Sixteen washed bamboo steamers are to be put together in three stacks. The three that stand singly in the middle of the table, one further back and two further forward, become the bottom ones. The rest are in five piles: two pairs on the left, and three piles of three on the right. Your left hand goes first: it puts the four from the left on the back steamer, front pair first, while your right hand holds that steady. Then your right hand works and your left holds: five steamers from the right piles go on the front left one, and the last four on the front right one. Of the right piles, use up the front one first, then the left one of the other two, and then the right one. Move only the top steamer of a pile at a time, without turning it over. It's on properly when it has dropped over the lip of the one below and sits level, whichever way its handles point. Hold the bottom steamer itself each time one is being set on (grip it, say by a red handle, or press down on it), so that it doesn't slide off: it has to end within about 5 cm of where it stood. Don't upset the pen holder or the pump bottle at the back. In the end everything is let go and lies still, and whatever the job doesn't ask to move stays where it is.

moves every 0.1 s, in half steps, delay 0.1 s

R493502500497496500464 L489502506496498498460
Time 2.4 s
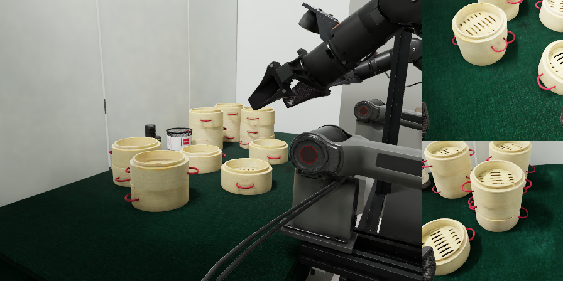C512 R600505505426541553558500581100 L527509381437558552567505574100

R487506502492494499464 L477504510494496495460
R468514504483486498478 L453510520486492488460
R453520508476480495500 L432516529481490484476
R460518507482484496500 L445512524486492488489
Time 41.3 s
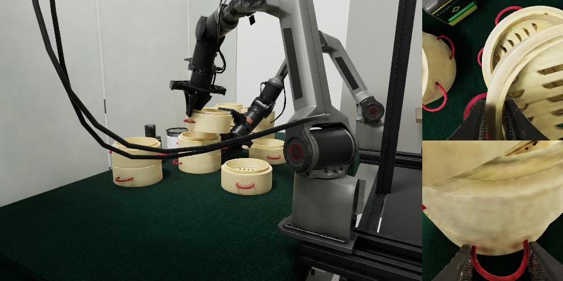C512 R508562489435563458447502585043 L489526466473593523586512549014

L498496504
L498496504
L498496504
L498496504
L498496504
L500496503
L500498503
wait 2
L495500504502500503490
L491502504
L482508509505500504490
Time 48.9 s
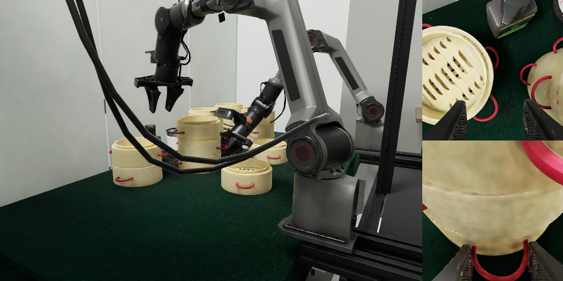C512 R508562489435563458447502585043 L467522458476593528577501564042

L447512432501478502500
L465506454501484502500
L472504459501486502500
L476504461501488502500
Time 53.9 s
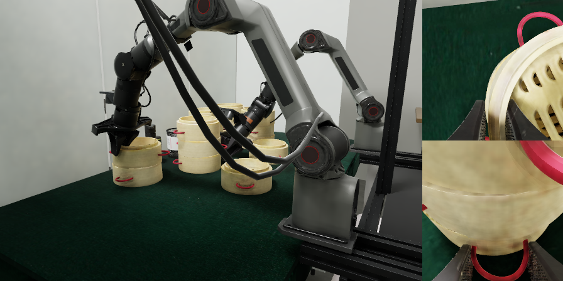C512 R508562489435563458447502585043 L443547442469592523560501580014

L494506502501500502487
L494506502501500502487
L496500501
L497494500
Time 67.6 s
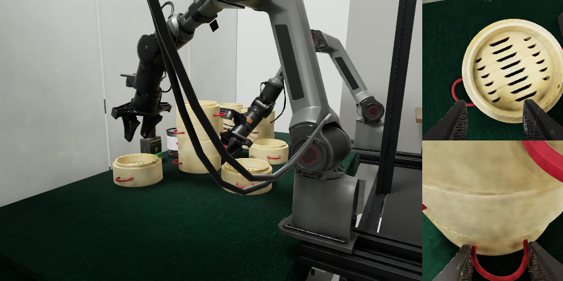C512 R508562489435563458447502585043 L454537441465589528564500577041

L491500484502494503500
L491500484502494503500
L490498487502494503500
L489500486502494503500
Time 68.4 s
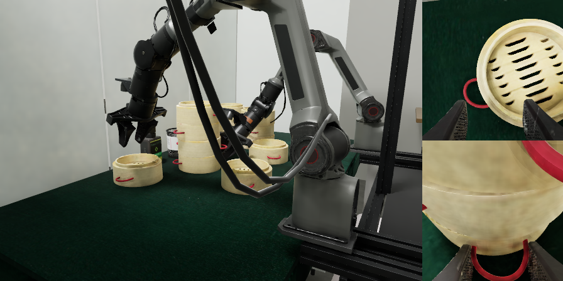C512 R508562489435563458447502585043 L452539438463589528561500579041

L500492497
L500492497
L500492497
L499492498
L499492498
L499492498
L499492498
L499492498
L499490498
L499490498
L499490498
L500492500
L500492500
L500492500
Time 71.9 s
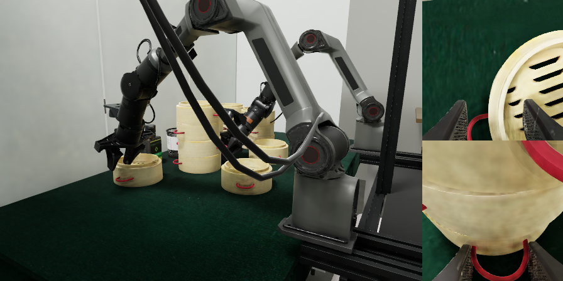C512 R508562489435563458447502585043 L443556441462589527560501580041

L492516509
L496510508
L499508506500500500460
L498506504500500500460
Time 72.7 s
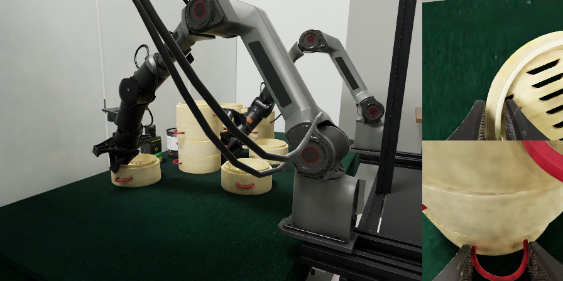C512 R508562489435563458447502585043 L441558442462588528560501580014

L501502502
L503496500
L502480499
L503464498
L503438498
L499420498
L498398494502494499490
L499382488502492499490
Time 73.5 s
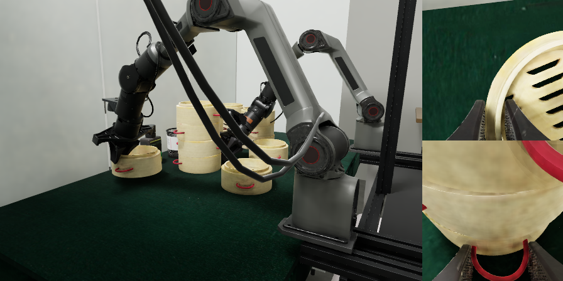C512 R508562489435563458447502585043 L442550441463589527560501580014

L510370483502490499490
L518364484501490502490
L532366493501492502490
L541368504501492502490
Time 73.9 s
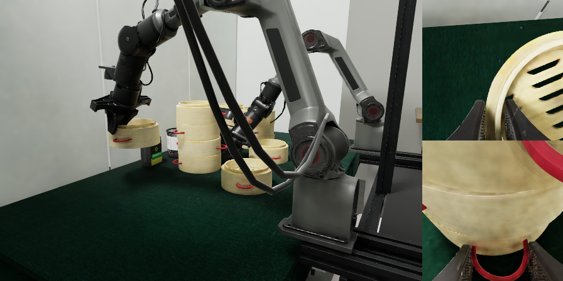C512 R508562489435563458447502585043 L443529439461588525556501583014

L562380526502498499490
L576390538502502499490
L581416544503508498490
L579436546502512496490
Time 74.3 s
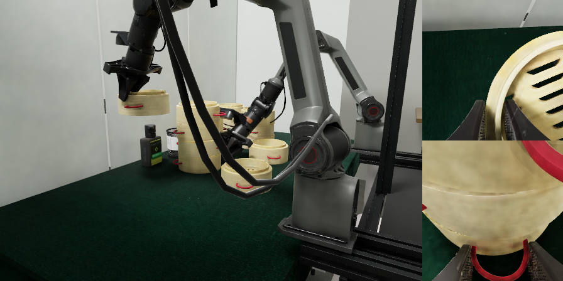C512 R508562489435563458447502585043 L453509443460588526555501583014

L574450545502512496490
L573462548500516497490
L576468551500520500490
L575472554500524503490
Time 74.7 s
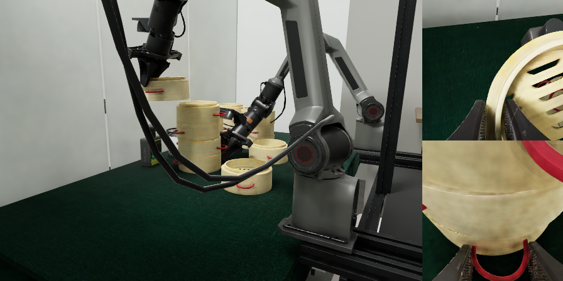C512 R508562489435563458447502585043 L463503449464589528561500579014

L575474554499528506490
L575476554497530510490
L566480548496530511490
L560482543497528512490
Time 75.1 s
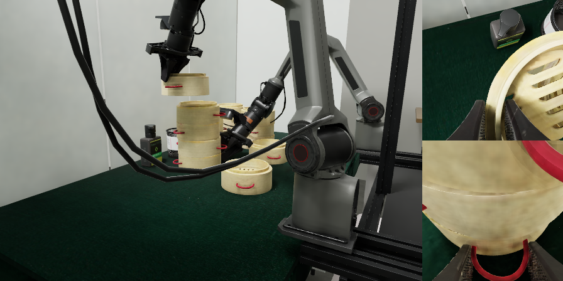C512 R508562489435563458447502585043 L476501459466588533573503568014

L552486536497526512490
L544486532497524512490
L536488528498520511490
L522490519500514507490
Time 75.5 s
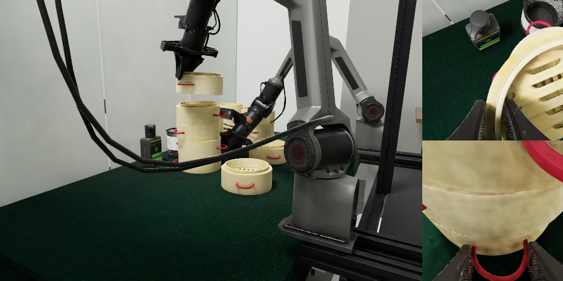C512 R508562489435563458447502585043 L484500464466587534581509558014

L518494517500512507490
L516498515500510507490
L518500517500510507490
L519502516502510506490
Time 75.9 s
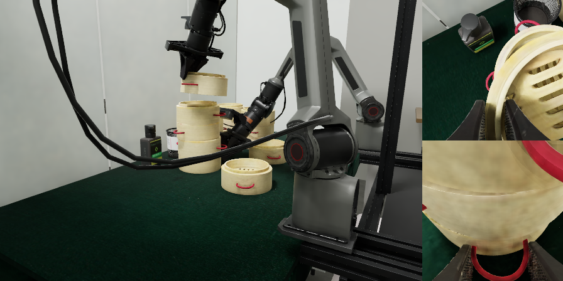C512 R508562489435563458447502585043 L486500466465587535583511555014

L515502514502510506490
L511504512502508506490
L509506508501506504490
L505504506
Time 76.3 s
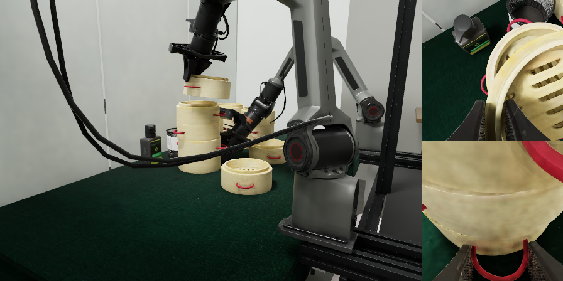C512 R508562489435563458447502585042 L487502467464586536584513552014

L505498506
L505494506
L505494506
L505494506
L505494506
L505494506
L505494506
L504494505
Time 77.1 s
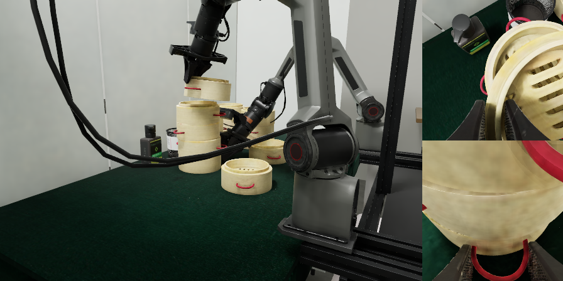C512 R508562489435563458447502585042 L488503467464586536585513552014

L502496503
hold
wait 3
L496498501503500500490
L491502504
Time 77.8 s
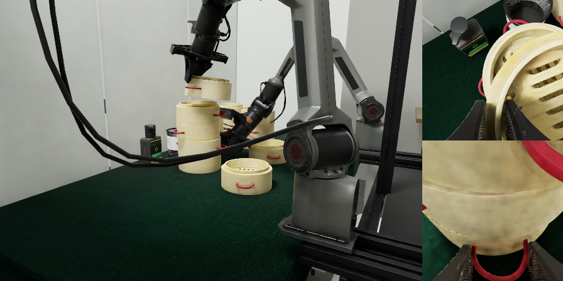C512 R508562489435563458447502585042 L488502468464586537585513551014

L483506510505500504490
L474512515508500504490
L468518517508498504490
L468522517505498504490
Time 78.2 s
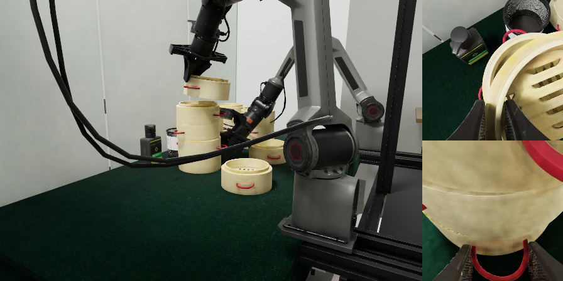C512 R508562489435563458447502585042 L486502470462583542585513551014

L474526515
L480528513
L483526510
L483522510
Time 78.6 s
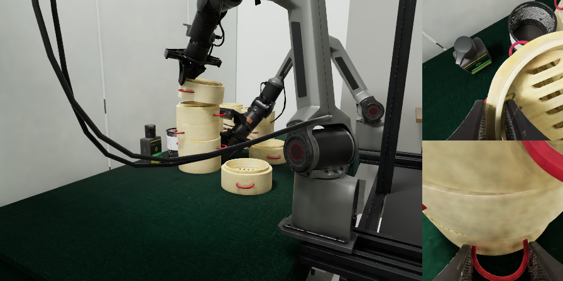C512 R508562489435563458447502585042 L483504472461582543585513551014

L483516510
L480510510
L478508507498498497490
L475510504496498495490
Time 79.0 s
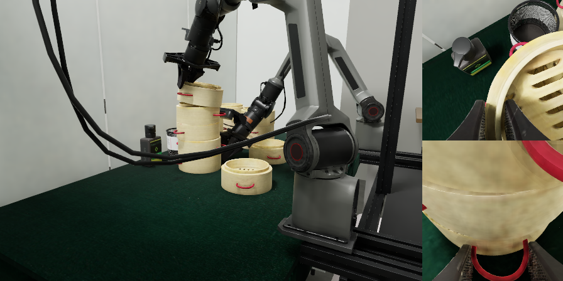C512 R508562489435563458447502585042 L481506474461582542585514551014

L479516498496498491490
L480518497494498489490
L478520497496498488490
L478522497495498486490
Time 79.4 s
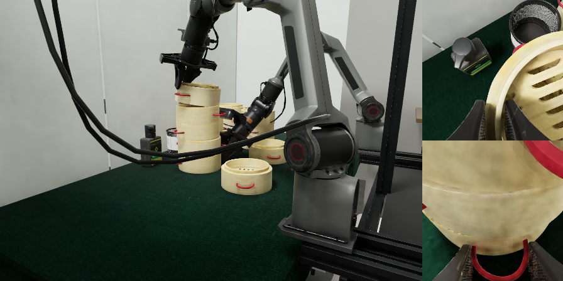C512 R508562489435563458447502585042 L480507474465585541586511550014

L480524497496498485490
L482524496496496485490
L488524497498496487490
L492524496498498487490
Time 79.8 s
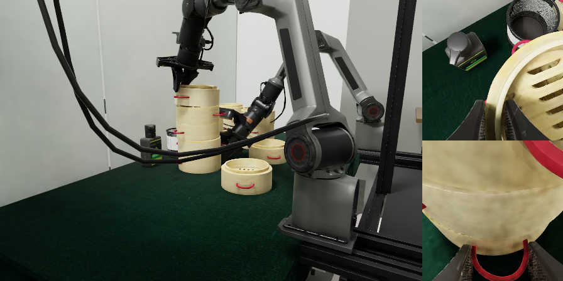C512 R508562489435563458447502585042 L479509474471587540586505551014

L497522500497498490490
L503522500497500490490
L503520500497500492490
L506518501497500492490
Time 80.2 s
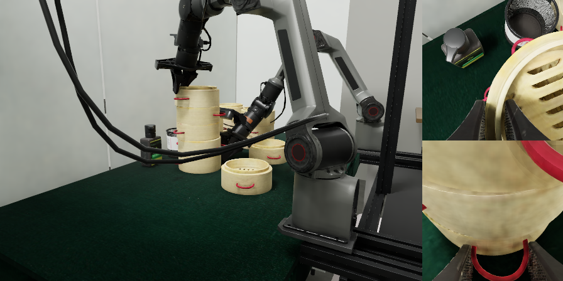C512 R508562489435563458447502585042 L479510473474588540586503551014

L504518499497500492490
L502518499497498492490
L502518499495498494490
L502516499496498495490
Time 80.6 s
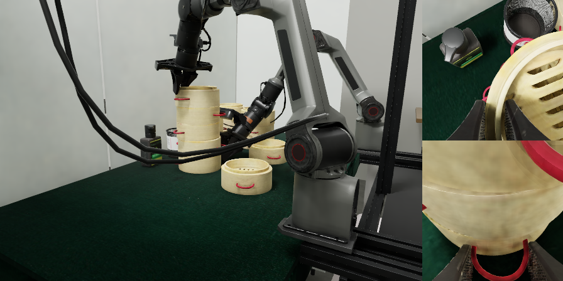C512 R508562489435563458447502585042 L479510474474588540586502551014

L502516499496498495490
L502516499496498495490
L502516499496498495490
L502516499496498495490
L502518499496498495490
L502516499496498495490
L502516499
L502514499
L502514499
L502514499
L502514499
L502514499
L502514499
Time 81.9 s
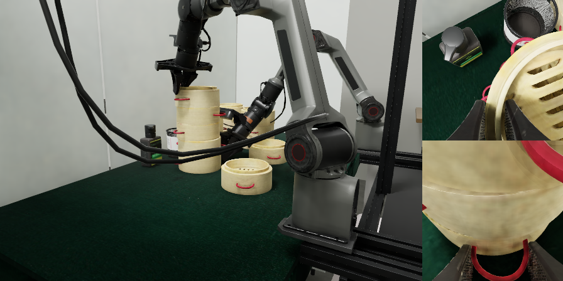C512 R508562489435563458447502585042 L479510474475588540586502551014

L500512497
L500512497
L500512497
L502512499
L502512499
L500510497
L500510497
L500510497
L500506500498502497529
L500502500498502497529
L500500500499502498522
L500488500
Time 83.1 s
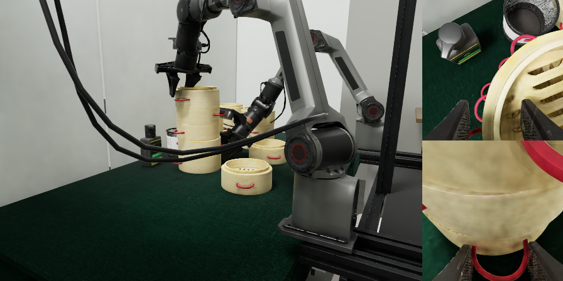C512 R508562489435563458447502585042 L479512474476589538585501552041

L500476500504502502500
L500464500505502504500
L500434500510500507500
L500410500516500511500
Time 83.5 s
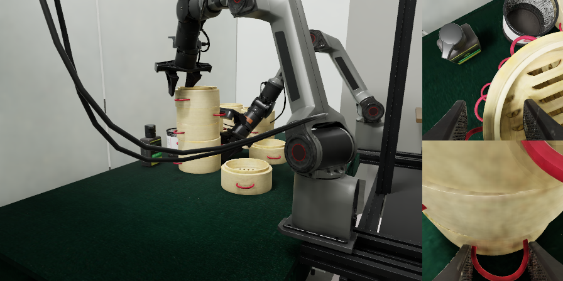C512 R508562489435563458447502585042 L479510474476589539586501552042

L500418500516502511500
R500500500500500500521 L501416492516500515523
R500500500500500500521 L501418482514500519523
R500500500500500500517 L504436465511500524511
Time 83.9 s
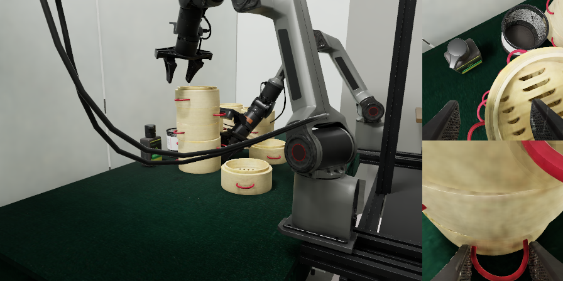C512 R508562489435563458447501585060 L479500473472585544586501552063

L505456454507500530500
R506494505 L508480444502504533500
R512488509 L510494440500506537500
R524476519500502500500 L512502439502510539500
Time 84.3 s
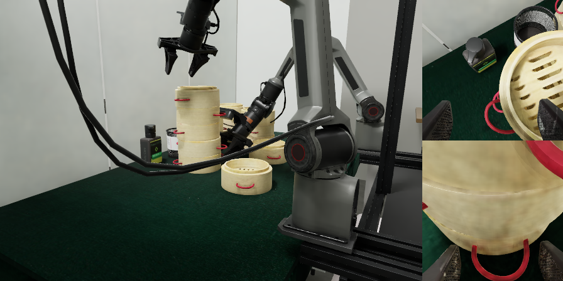C512 R509562489435563458446501584061 L481498466462581545585512551064

R535462526 L513504440503512540500
R541450542507510502481 L514508442503516540500
R543444548512514503481 L516512445504520539500
R542440553522520506490 L520518450504526539500
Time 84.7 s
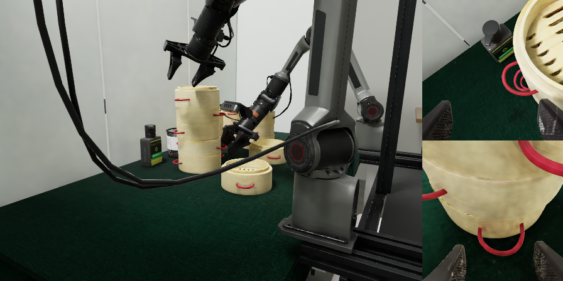C512 R514556492434564459447499585048 L483502454450574546585530544064

R541442562531524504500 L524522455506530538500
R528460551525520504500 L517510472509522528500
R529460556525524504500 L519510476509524526500
R535454556527528502500 L521516472509528526500
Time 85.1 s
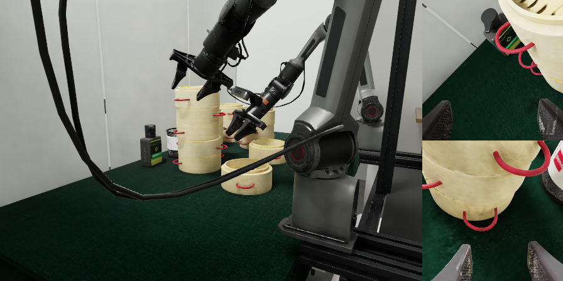C512 R520547499429566474454485587043 L487509447446565553584544532064

R530460550522526503500 L519512476508526521500
R532456553521528502500 L524520475510528520500
R536454555520532503500 L530526473512532519500
R532460546517528502500 L529520478510528517500
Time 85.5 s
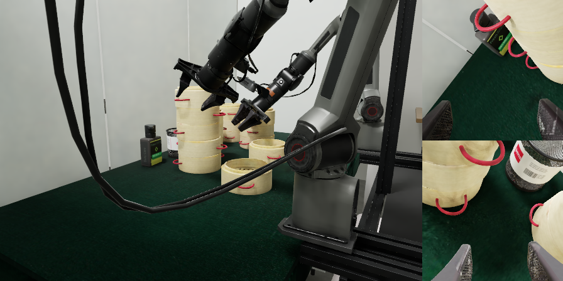C512 R525538507425566495468470590043 L491516441449558564583552520064

R533460550513532500500 L535526476510530513500
R535458554512536499500 L538532471512532509500
R533464548509534498500 L538528474510530507500
R534466549503536498500 L544532472510528500500
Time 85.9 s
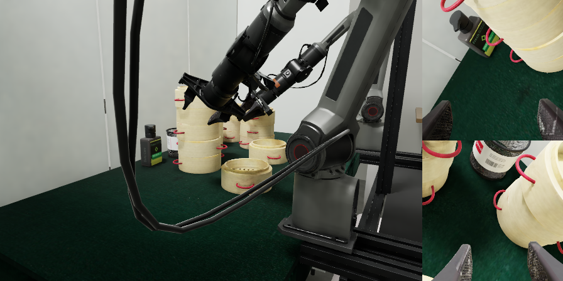C512 R529531514424565510480462590043 L495522436456554571583554510064

R536470548499536498500 L548536471510526493500
R535472546498536497500 L546536471508524491500
R535474546495536496500 L550540470508524484500
R535476546491536494500 L552548466506522478500
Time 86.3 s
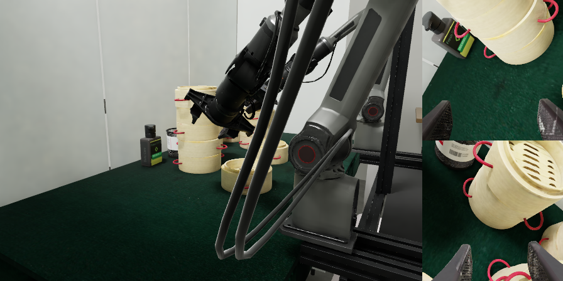C512 R535526521429565526498461592043 L502530430469553579586550500064

R530476543492534496500 L552548469505520476500
R532474543486536495500 L554550465503518470500
R537476550485540494500 L555552464501516464500
R530480540486534495500 L545540474501512472500
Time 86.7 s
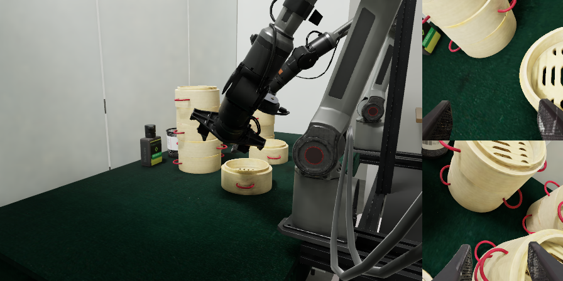C512 R540523527436569534513466593043 L509539424485556581593536493064

R533484540484534495500 L547538472500512467500
R536482545480538493500 L548540471501512462500
R544482552474542492500 L553538468500512457500
R547482552473544490500 L556534468502510456500
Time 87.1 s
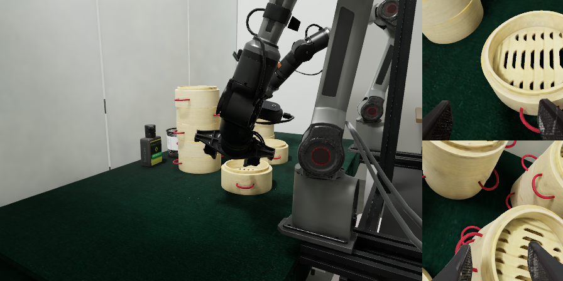C512 R545520534446575539529474592043 L515546419500559581598516488064

R548486551471542492500 L548520477502508466500
R550486550470542490500 L538510484502506473500
R550490550470538490500 L527502492504504485500
R549492546470534490500 L518498497503504490500
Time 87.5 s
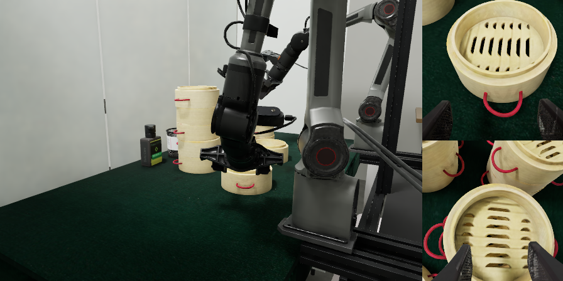C512 R551517542456581539546484587043 L520549415510558581599502485064

R538496534474526492500 L513496500504502495500
R532496526478520494500 L511494502
R527496522481518494500 L510494503
R524496519482516496500 L510494503
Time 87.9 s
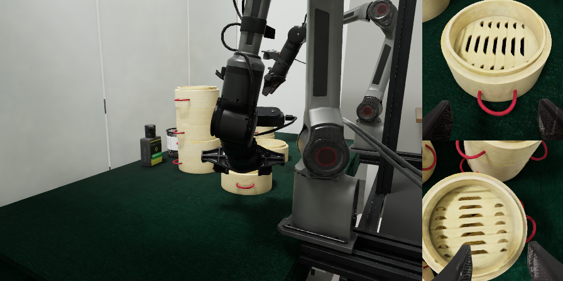C512 R557516548464587534558492581043 L520550415512558580599500485064

R522496516485514496500 L508494501
R518498514486510498500 L508494501
R513498510489508498500 L508494501
R512498509492508499500 L510494503
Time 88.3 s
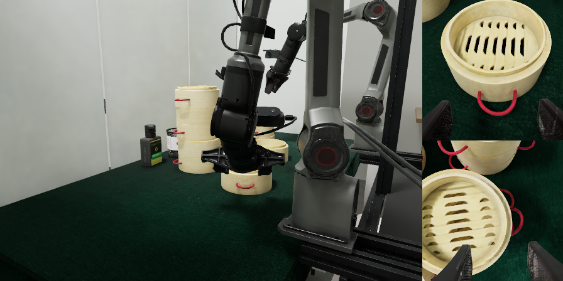C512 R560515550468590531562496578043 L521550415512558581599500485064

R512498509492508499500 L510494503
R514496509489510498500 L508496501
R512498509490508500500 L507496500
R508500504492506499500 L506496501
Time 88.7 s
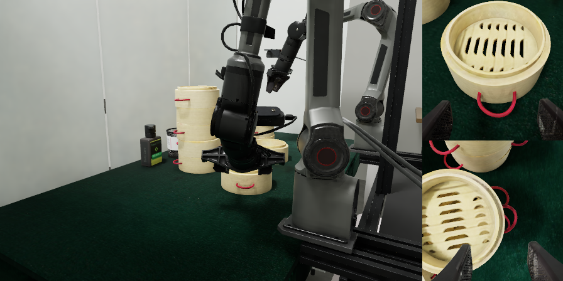C512 R562514552469591529565498576043 L521549415512557581599500485064

R504502502494502499500 L508496501
L508496501
L506496501
L506496501
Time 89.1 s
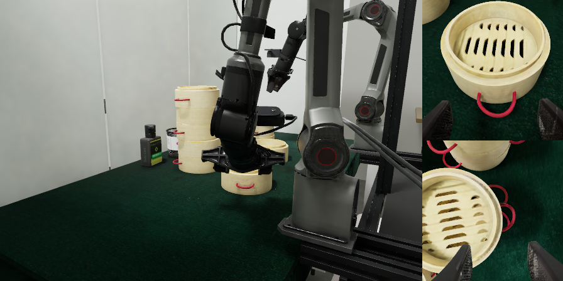C512 R563514552469591528565499576043 L521549415512557581599500485064

L506496501
L507496500
L506496501
L507496500
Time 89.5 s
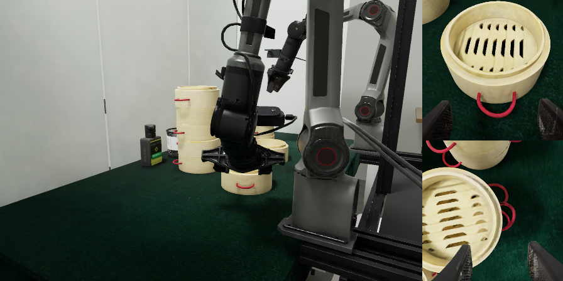C512 R563514552470591527566500575043 L521549415513557581599500485064

L508496501
L508496501
L506496501
L504496502
L506496501
L506498501
L506498501
L506496501
L506496501
L506496501
L506496501
L506496501
L506496501
L506496501
hold
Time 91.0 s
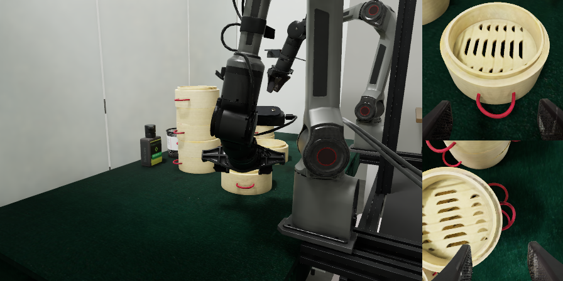C512 R563514552470591527566500575043 L521549416513557581599500485064

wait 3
R497510502 L501506504
R494520505 L500514507
R485546514 L501532514
R479568518 L500548520
